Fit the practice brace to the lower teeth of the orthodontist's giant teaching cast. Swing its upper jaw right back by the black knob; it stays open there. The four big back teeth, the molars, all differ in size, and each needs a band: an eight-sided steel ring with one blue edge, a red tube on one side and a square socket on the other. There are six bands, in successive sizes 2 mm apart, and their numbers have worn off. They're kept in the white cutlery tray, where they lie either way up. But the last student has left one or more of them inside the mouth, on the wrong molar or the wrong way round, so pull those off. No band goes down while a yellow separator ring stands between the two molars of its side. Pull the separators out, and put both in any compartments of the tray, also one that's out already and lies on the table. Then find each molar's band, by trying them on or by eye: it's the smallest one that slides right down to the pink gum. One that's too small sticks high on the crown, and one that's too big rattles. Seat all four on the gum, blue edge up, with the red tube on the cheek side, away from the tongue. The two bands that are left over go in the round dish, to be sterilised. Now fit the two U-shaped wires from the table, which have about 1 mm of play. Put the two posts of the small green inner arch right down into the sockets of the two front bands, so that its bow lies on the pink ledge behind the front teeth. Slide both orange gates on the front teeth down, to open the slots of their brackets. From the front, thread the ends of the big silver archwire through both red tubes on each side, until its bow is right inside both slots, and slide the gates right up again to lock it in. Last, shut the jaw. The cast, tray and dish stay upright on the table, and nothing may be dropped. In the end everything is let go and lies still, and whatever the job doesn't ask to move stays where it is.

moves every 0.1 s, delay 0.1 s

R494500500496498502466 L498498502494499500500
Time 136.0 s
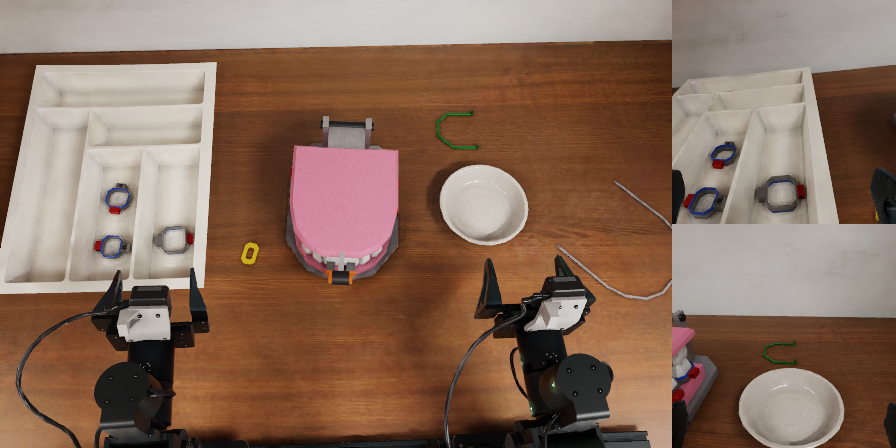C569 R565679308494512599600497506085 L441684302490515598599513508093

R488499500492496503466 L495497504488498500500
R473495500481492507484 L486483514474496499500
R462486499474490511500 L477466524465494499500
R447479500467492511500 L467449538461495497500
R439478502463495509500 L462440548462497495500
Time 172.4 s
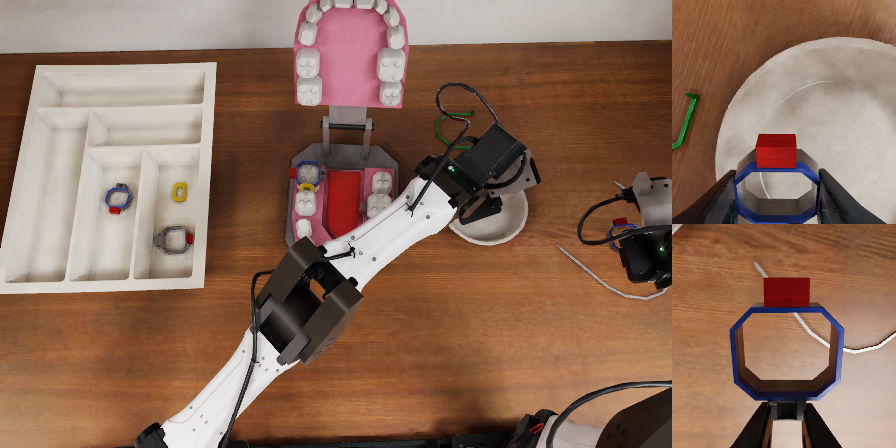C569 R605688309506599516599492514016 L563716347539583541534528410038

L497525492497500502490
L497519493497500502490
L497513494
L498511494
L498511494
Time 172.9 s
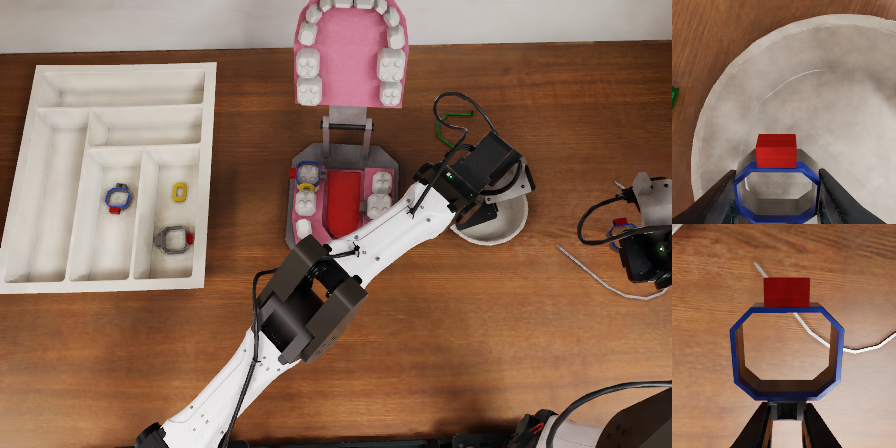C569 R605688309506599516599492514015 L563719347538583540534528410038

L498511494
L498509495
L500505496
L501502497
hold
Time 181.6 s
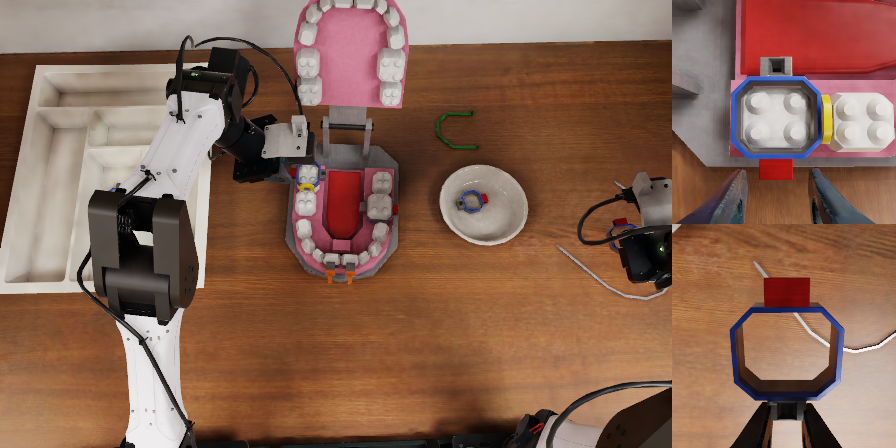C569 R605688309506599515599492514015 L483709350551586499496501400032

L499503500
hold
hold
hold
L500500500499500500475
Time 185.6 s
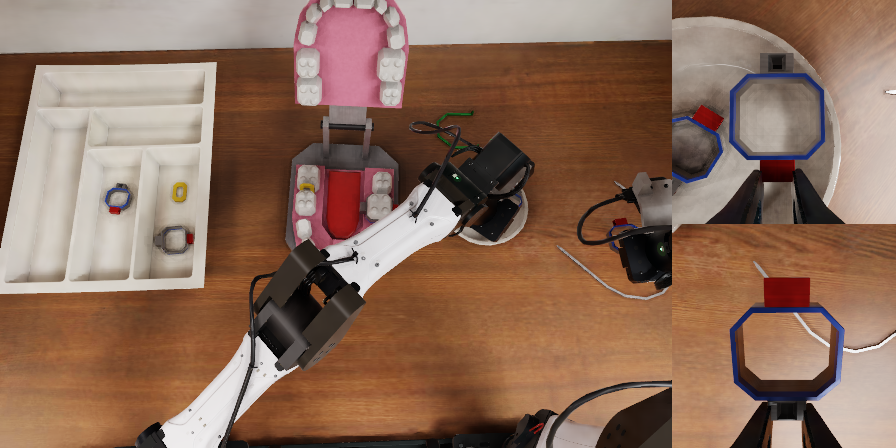C569 R605688309506599515599492514015 L569714335550584521570475433016

L501490502
L500490501
L501489501
L501489501
L501489501
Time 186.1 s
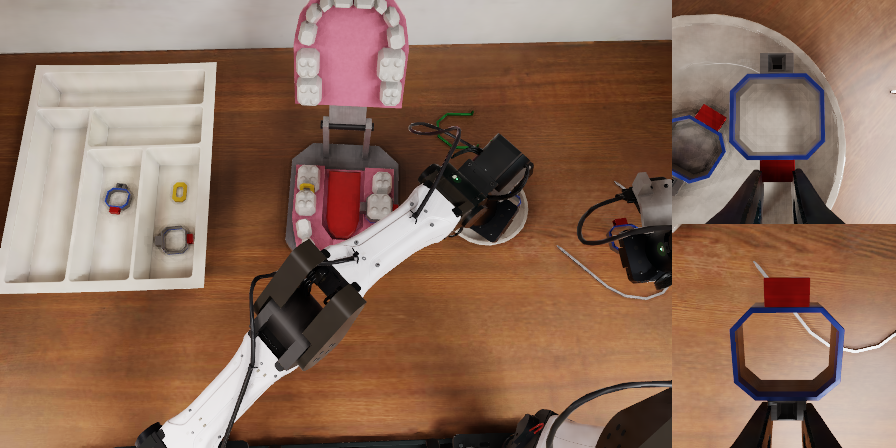C569 R605688309506599515599492514015 L569714335550584521570476433016

L501490501
L501494500
hold
hold
L500502500
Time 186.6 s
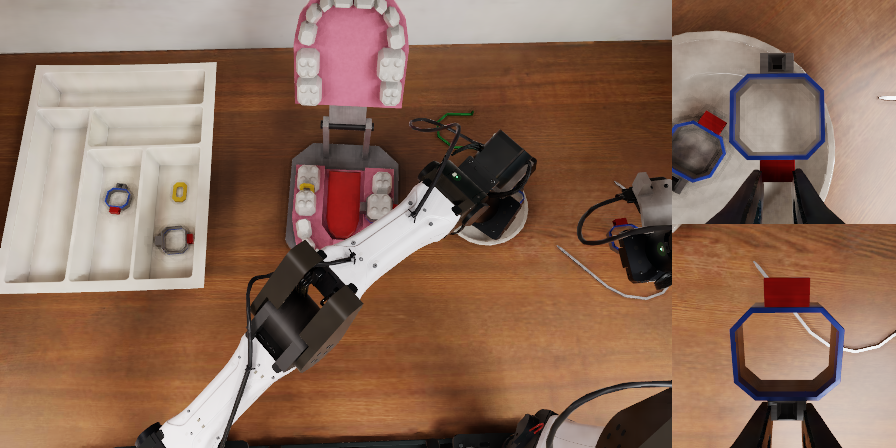C569 R605688309506599515599492514015 L570711335551583522570475433016

L500502500
hold
L500502500
L500502500
L500502500
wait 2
L498508503498498500490
L496514506497496499490
L496522506497495499490
L494531505496495500490
L492535502495496502490
L493535502496497502490
L493531501496498502490
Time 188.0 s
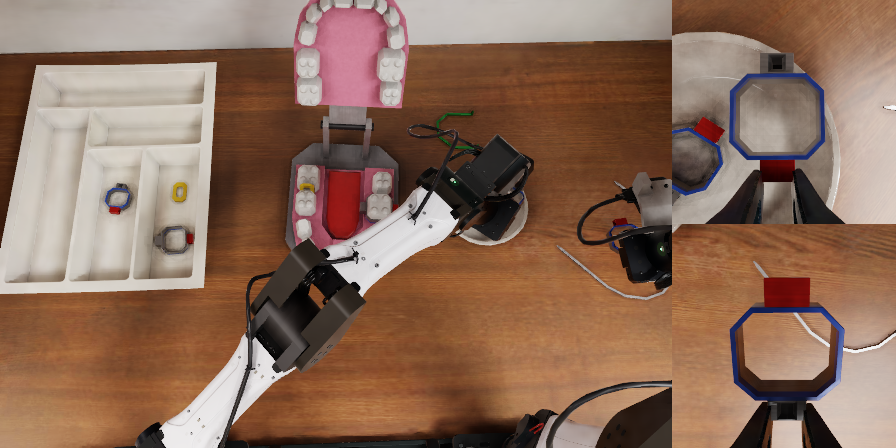C569 R605688309506599515599492514015 L571714336553581525571473435016

L492529501496499503490
L493526501496499503490
L494524501496499503490
L494524501496499503490
L494524501496499503490
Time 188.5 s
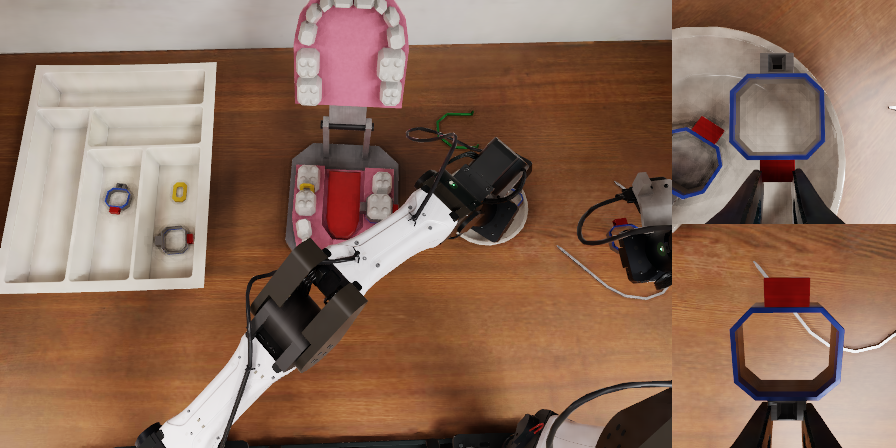C569 R605688309506599515599492514015 L571716336553581524571473435016

L494521501497499502490
L496512501
L498504501
L500502499
L500502499
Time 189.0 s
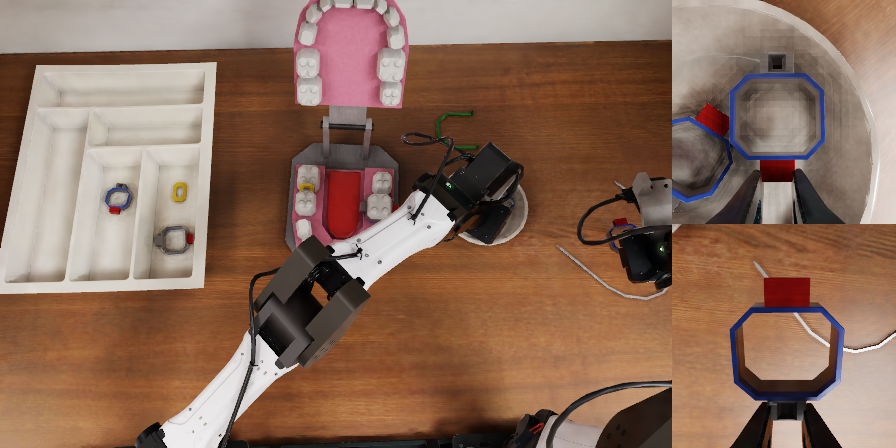C569 R605688309506599515599492514015 L569721336551583523572473437016

L500502499
L500502498
L500502499
hold
hold
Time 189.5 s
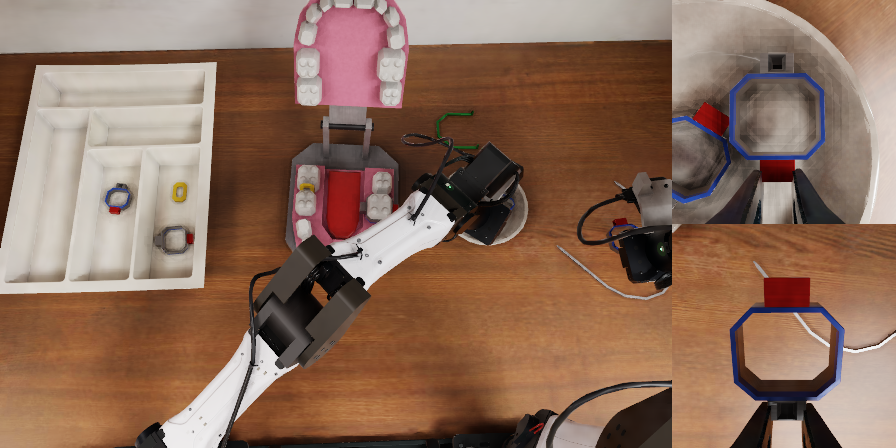C569 R605688309506599515599492514015 L569721336551583522572473437016

hold
L500501499500500501515
L500501500500500501515
L500500500500500500511
hold
hold
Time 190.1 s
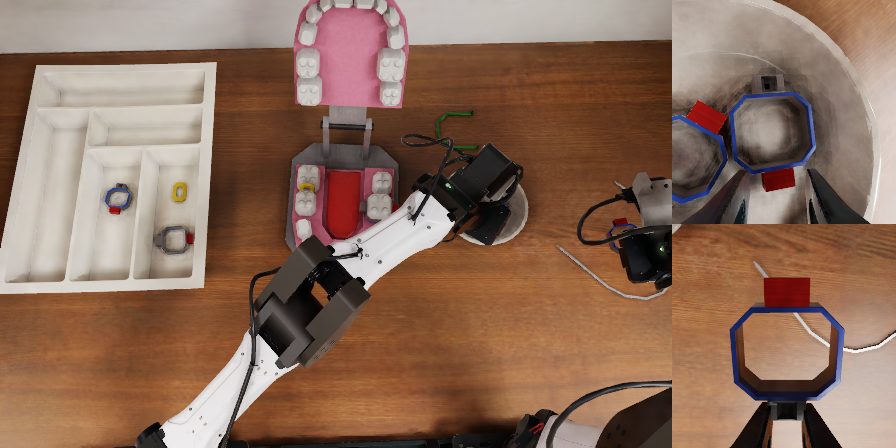C569 R605688309506599515599492514015 L569722336551583522572473437029

hold
L502492501501500499500
L503485503502500498500
L506468505504500495500
L508452507507500492500
L508432507510500489500
L507412507512500485500
L481408507515508492500
L457417506516516501500
L433440508515525511489
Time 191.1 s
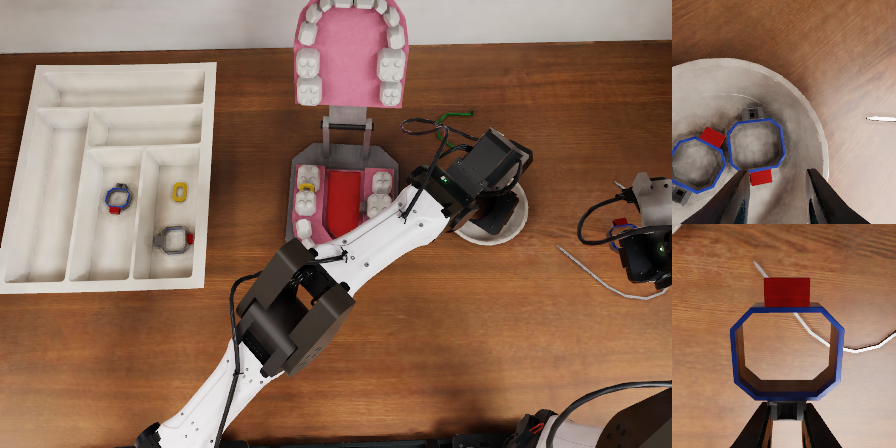C569 R605688309506599515599492514015 L566702337557577527568474431029

L422459510515531516489
L421469508514536515495
L423471504513539513500
L426468503513541509500
L428463505513541504500
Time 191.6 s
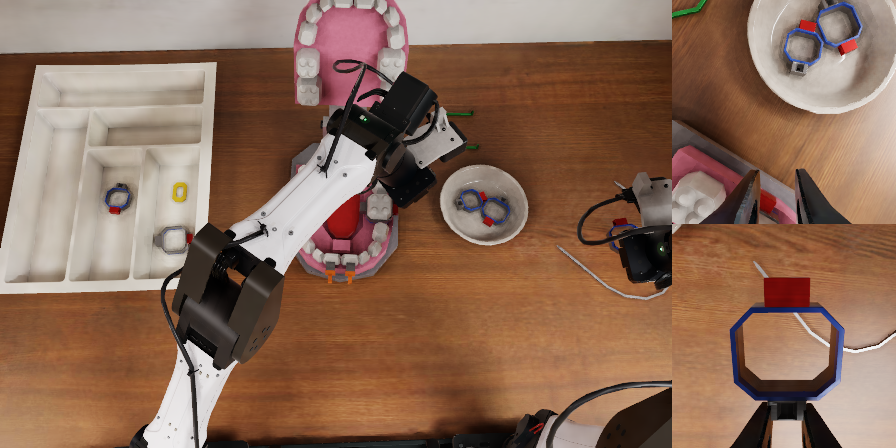C569 R605688309506599515599492514015 L528699340543590509544489411019

L430459508514540499500
L430456511514539495500
L438463510515534493500
L447475512515530491500
L467494507512522493500
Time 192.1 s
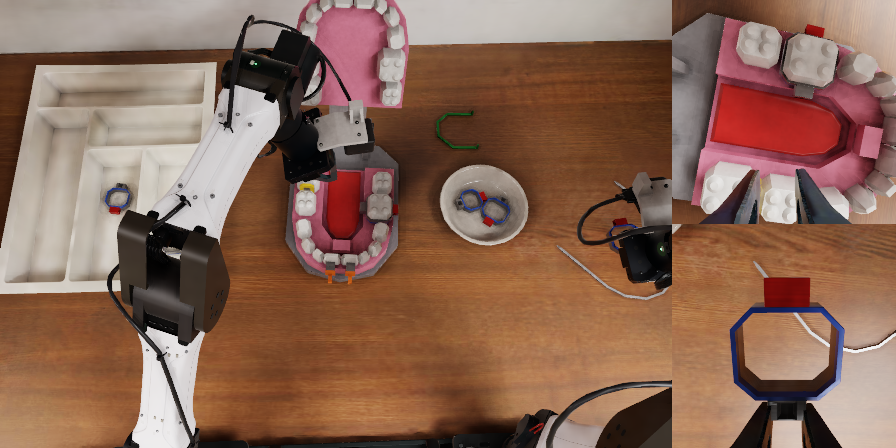C569 R605688309506599515599492514015 L495694343543590496510491401019

L483506505510516494500
L496512500506511495500
L499511496504507496500
L501502497504504497500
L500495496502503497500
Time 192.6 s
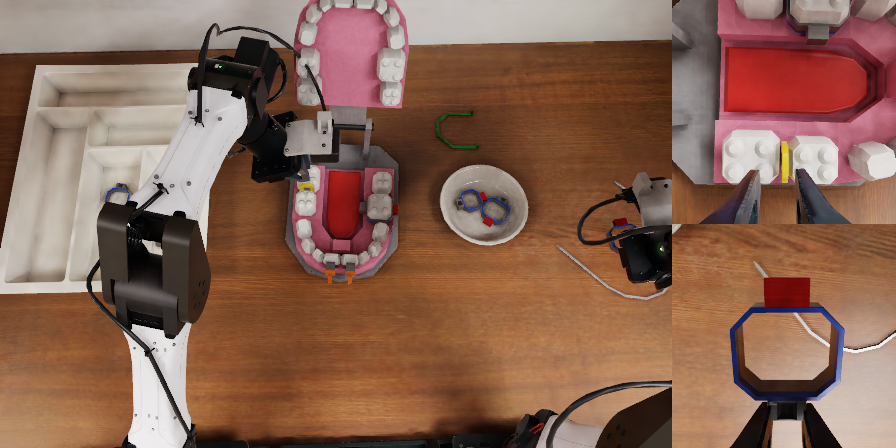C569 R605688309506599515599492514015 L490702344545589496498496400019

L501487499503502497500
L501486500504502497500
L501486499504502497500
L502486499503502497500
L501486499503501498500
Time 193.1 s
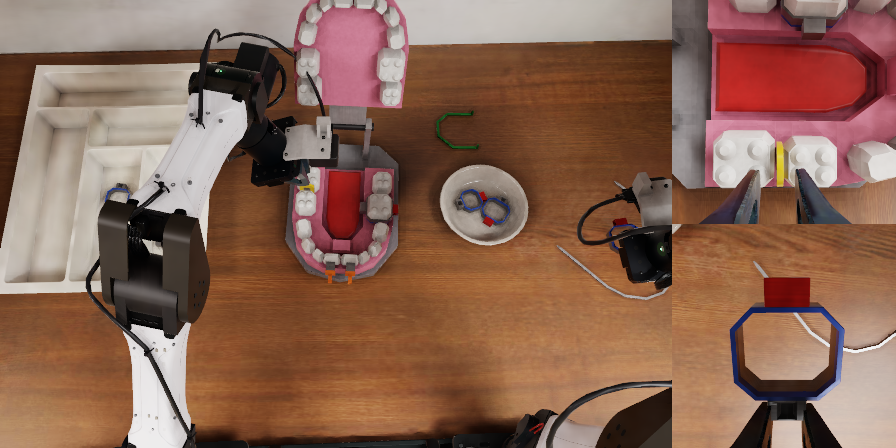C569 R605688309506599515599492514015 L490702344546589496497497400019

L501486500503501498500
L500489500
L500495500
hold
hold
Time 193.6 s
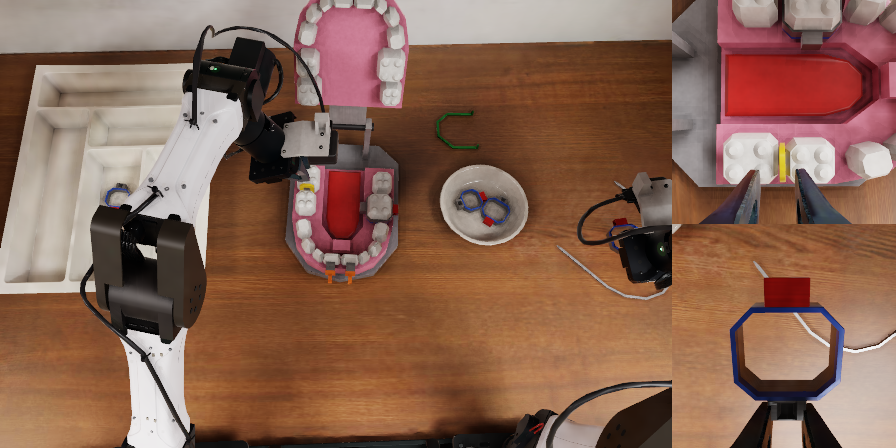C569 R605688309506599515599492514015 L490699344548588498496500400019

hold
L500507499
L499513497
L498521495
L498524495
L499522498
L500520500
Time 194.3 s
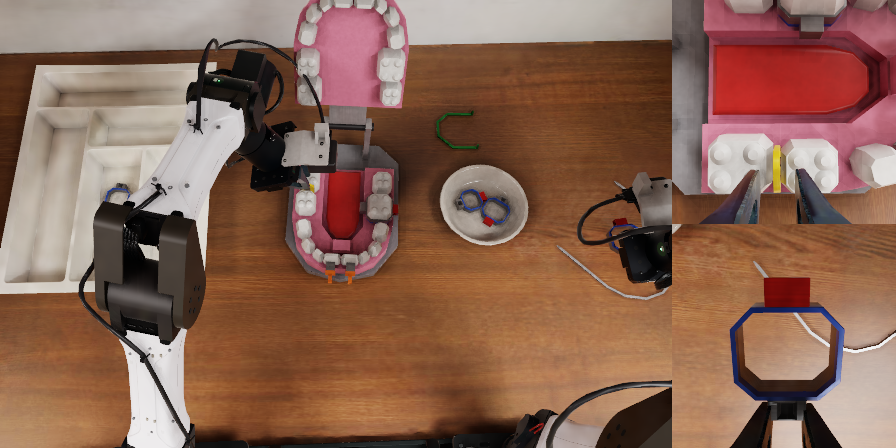C569 R605688309506599515599492514015 L490705343548588498496500400019

L500514500
L500512498
L499510498
L499510498
L500510498
L500510498
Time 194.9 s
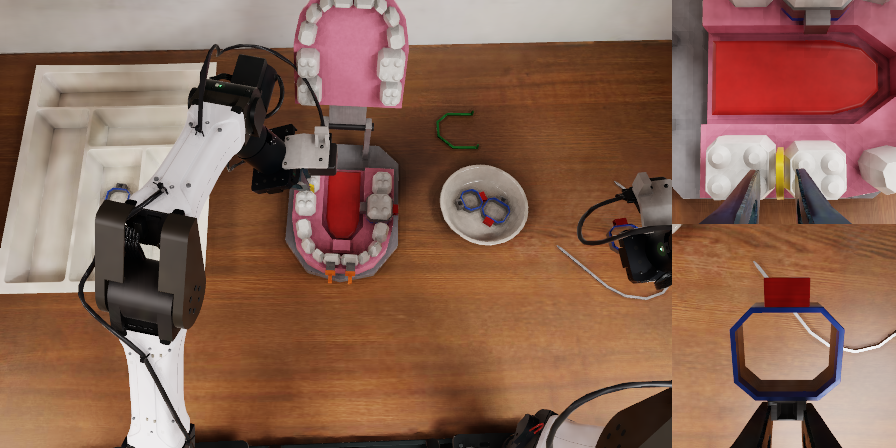C569 R605688309506599515599492514015 L490707344548588499496501400019

L499509498
L500508499
L500507499
L500506499
L500506499
L500505499
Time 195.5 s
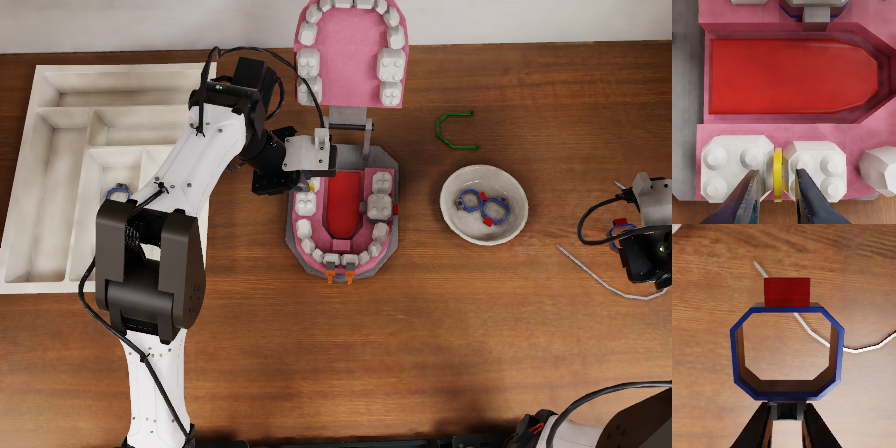C569 R605688309506599515599492514015 L490708343548588498496500400019

L500504500
L500503500
L500503500
L500503500
L500502500
L499502500
L499502500
L499502500
L499502500
L499502500
L499502500
L499502500500500501481
L499502500500500501481
hold
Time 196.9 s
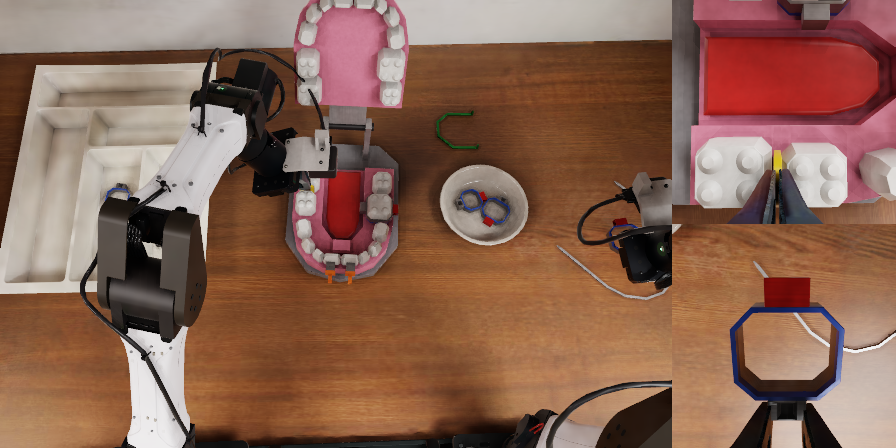C569 R605688309506599515599492514015 L490709343548588498496500400003

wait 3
R493500502499497500490 L499493502502500500497
R487500505499494501490 L500486505504500500497
R472501509497486502490 L500471507505500500497
R459502512496481502490 L501455509507500499498
R444503519494473503490 L496434509507499499497
R436503523493468503490 L492421507506498498497
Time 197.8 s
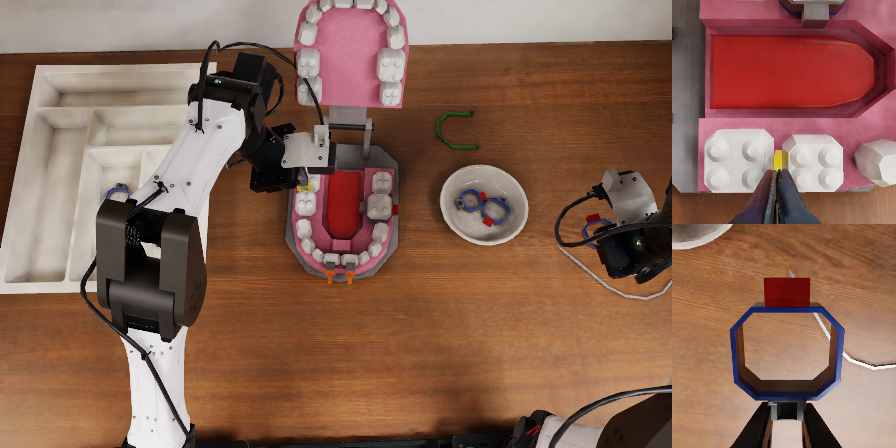C569 R592688312502599512594495533015 L489703343545589496496497400003

R431503527493465503490 L468436511508494498497
R430502528494465503490 L444460516509490499497
R428501527494466503490 L424479511507487501497
R428502527494467503490 L420483507508487502497
R427502527495469503490 L424483503510489503497
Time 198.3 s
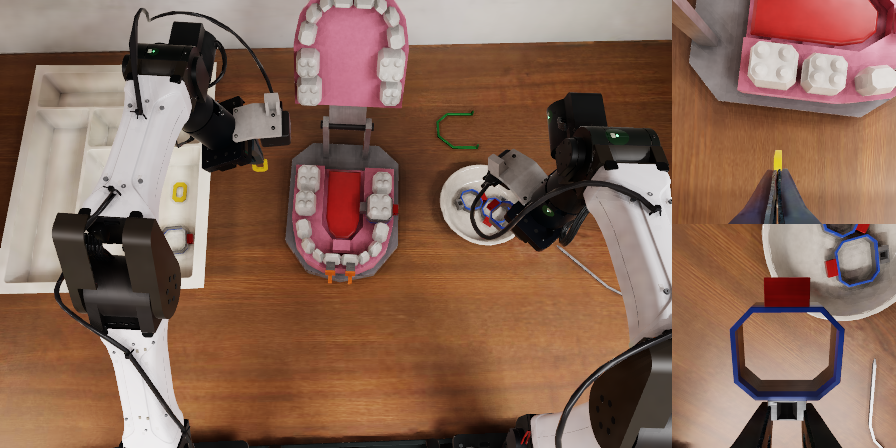C569 R561690322496600500568503573015 L465695347542591503513497401003

R427503526496470503490 L427481505512490503497
R426504526498472503490 L427480506513491504497
R425504526499473503490 L426481506513491505498
R425505525500475504490 L425483506513491506498
R426505524501476504490 L425485506512491507498
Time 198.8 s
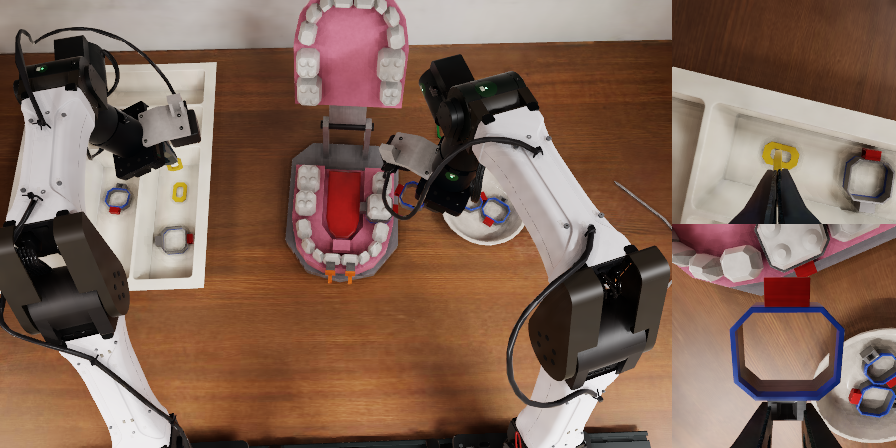C569 R530692332496600496535506594015 L431698349534592517531506405003

R426506524503478505490 L425487507512492508498
R426506524505479506490 L424490511512493508497
R436514517504482506490 L423493513513494509498
R445522512504484506490 L423494513512494510498
R464530504501489504490 L436500511511496510498
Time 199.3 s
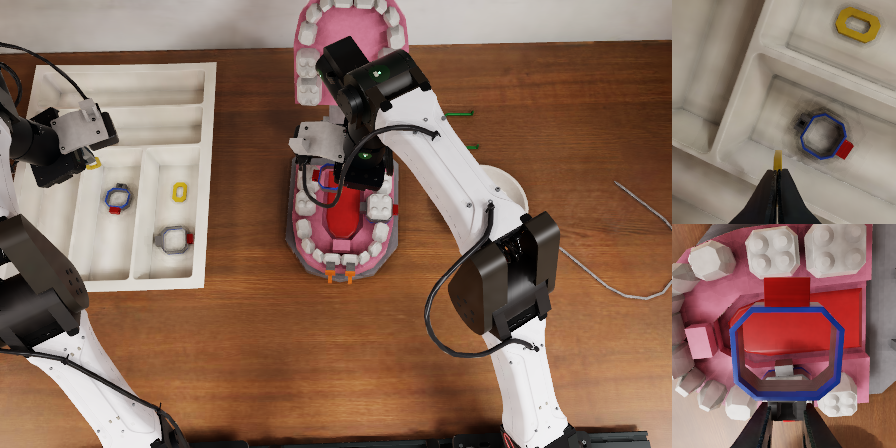C569 R502695340491600500509500600015 L397701350521593530544518412003

R476533501501492503490 L449505511510498509498
R487531495499495501490 L470512509507500506498
R493529491497496500490 L485518507505501503498
R494515493498497500490 L496522504504502501498
R495506495499497501490 L502526501503502500498
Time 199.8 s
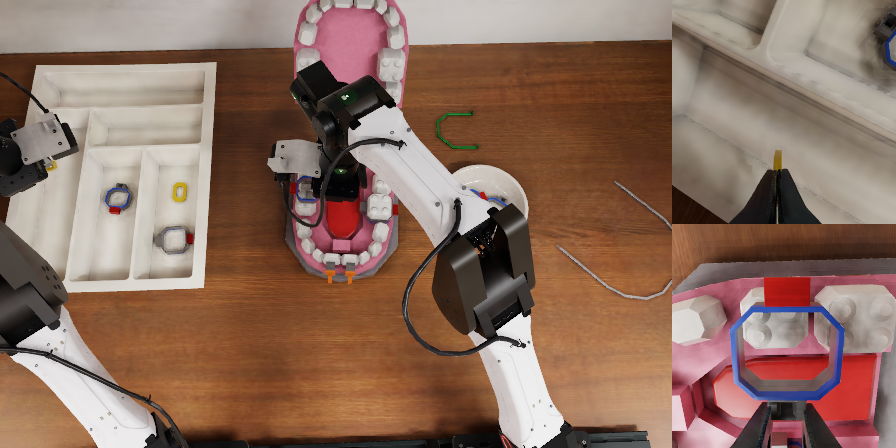C569 R496706340489599501504499600015 L382711353511592537545529415003

R495502497 L504521501502502499498
R496502497 L505515501
R496501497 L503503503503501499498
R496501497 L503496504504501500498
R496500497 L504495502503501499498
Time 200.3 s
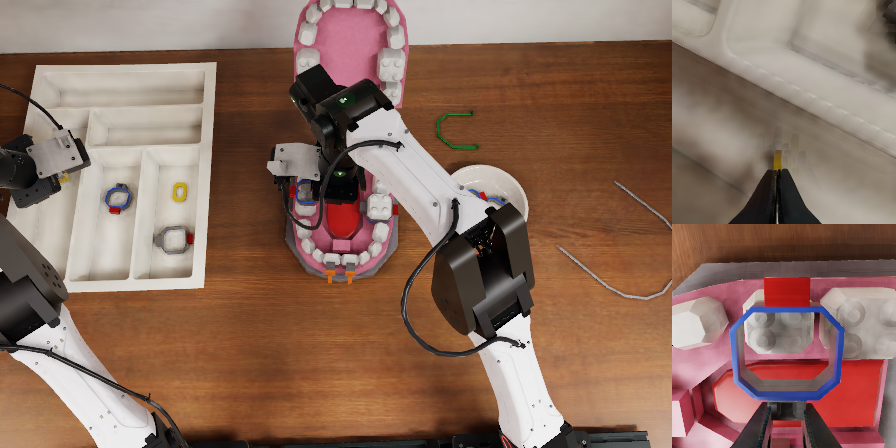C569 R496707340489599501503499600015 L382720353511592537544529415003

R497500497 L504495501
R498500498 L504495500
L505495501
R500497501 L505495501
R500497501 L504495501
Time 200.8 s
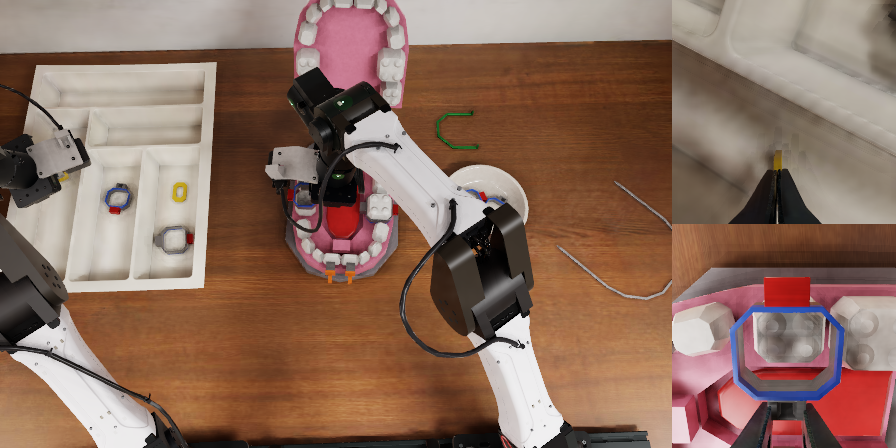C569 R495707339488599500501500600015 L382720353511592538544530415003

R500497501 L503495500
R500497501 L502495500
R500497501 L502495500
R500497501 L501495500
R500497501 L500496501
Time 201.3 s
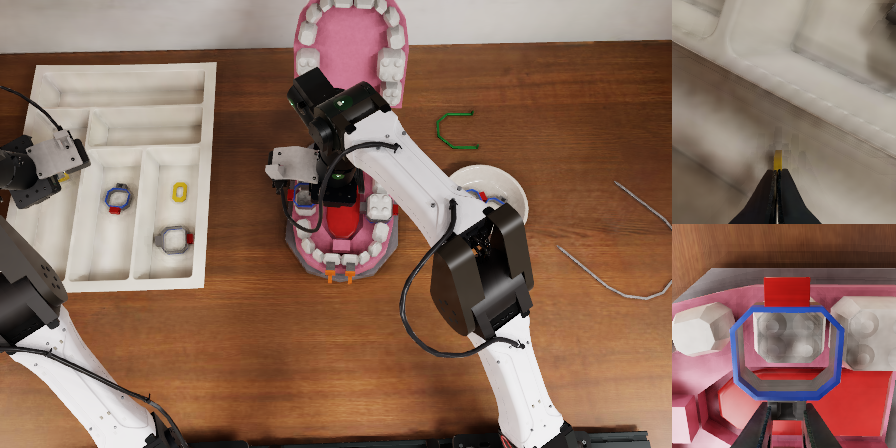C569 R495707339488599500501500600015 L383720353512591539545530416003

R500497501 L500495501
R500497501 L500496501
R500497501 L500495501
R500498501 L499496501
R500498501 L498496501
R500498501 L499496502
R500498501 L499496502501500501516
R500498501 L499496502501500501516
R500498501 L499496501500500501511
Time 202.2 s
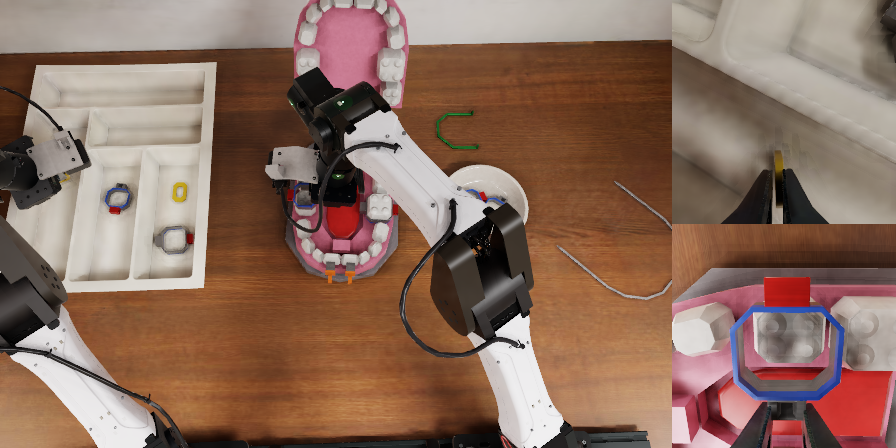C569 R495707339488599500501500600015 L383720352513591538545529415017

R500498501 L498496501
R500498501 L498496502
R500498501 L497496503
R500502500 L497488506503500503500
R500506500 L497481509504501504500
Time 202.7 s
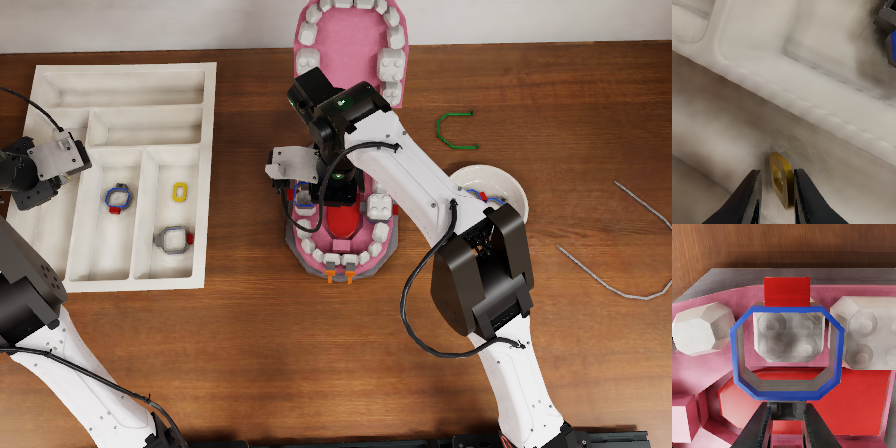C569 R495707339488599500501500600015 L383720352513592538545528415017

R500510500 L496465511505501504500
R501515497 L495453512506501505500
R503516495 L503449504500492501500
R503514495498500498490 L511450495494483496500
R503511495498500498490 L520470485487468492514
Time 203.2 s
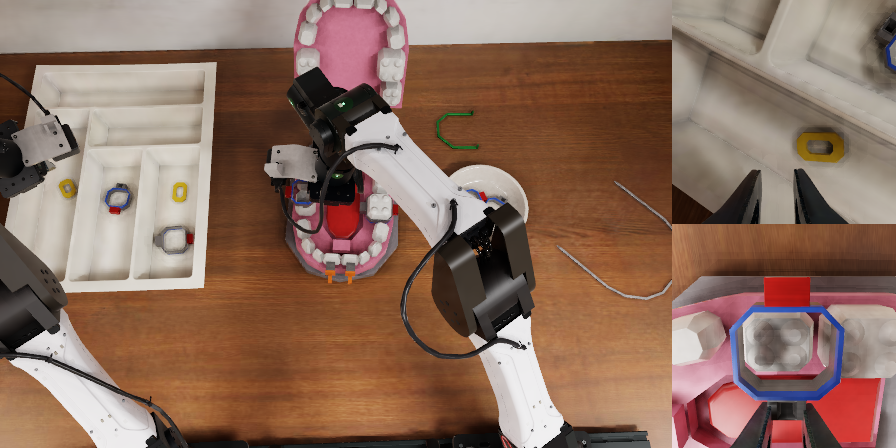C569 R494708340486599503502498600015 L385704351512592537548527417017

R503509495 L524490480483456491514
R503508496 L528506472479447491506
R503508496 L531517465475441491500
R502507497 L531525464475440495500
R501505498 L529529466476441499500
